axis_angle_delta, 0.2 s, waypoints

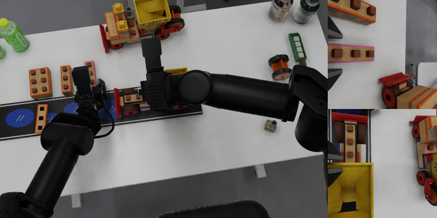R 503 15 159, 34 -1 -94, -3 -100 0, 13. L 610 216 22, 76 2 -65, 2 -100 0, 48. Camera 140 51 1113, 30 -5 -95, -16 -99 0

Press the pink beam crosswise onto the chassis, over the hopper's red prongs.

right position: -0.3 -0.1 1.0; rotation: 0.54 0.07 -0.84 0.2; gripper: 1.4
left position: 0.2 0.0 0.0; rotation: -0.28 -0.96 -0.05 0.1; gripper: 4.7
